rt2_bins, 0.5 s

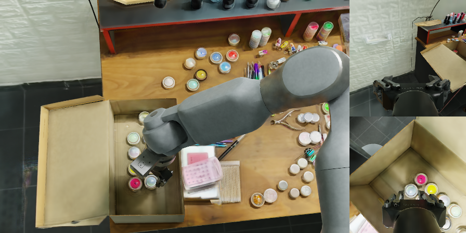R 313 86 29, -15 19 -97, 80 60 -1, 38. L 296 595 266, 72 -37 -59, -46 -89 -1, 102. Camera 94 63 1201, 32 -6 -95, -18 -98 0

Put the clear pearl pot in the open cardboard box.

0 128 128 120 128 128 128 178 128 128 128 128 128 128 0
